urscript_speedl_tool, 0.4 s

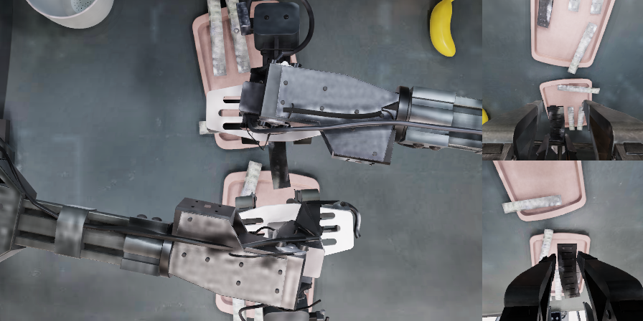R 22 680 72, 3 100 -1, 100 -3 -2, 21. L 20 676 -16, -2 97 26, -100 0 -9, 46. Camera 854, -3 100 5, 100 3 0

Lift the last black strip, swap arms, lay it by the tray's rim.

speedl(in_tool([0.000, 0.003, 0.001, 0.00, 0.00, 0.01]), a=5) # right
rq_move(198) # right
speedl(in_tool([-0.053, -0.006, 0.017, 0.00, 0.00, 0.00]), a=5) # left
rq_move(66) # left
